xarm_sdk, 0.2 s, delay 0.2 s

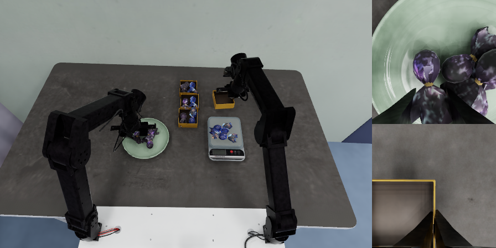R 546 -216 76, 26 4 -96, 10 -100 -1, 2. L 347 194 43, 0 0 -100, 5 -100 0, 31. Camera -105 -11 827, 55 0 -83, 1 -100 0
right.set_servo_cartesian([545.6, -216.1, 76.0, -179.2, -15.3, 5.4])
right.set_gripper_position(20)
left.set_servo_cartesian([347.2, 194.1, 42.7, 179.7, 0.1, 2.7])
left.set_gripper_position(303)

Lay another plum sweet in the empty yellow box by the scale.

right.set_servo_cartesian([545.3, -216.9, 79.3, -179.6, -15.7, 4.8])
right.set_gripper_position(0)
left.set_servo_cartesian([346.2, 195.0, 40.7, 179.8, 0.3, 2.7])
left.set_gripper_position(307)
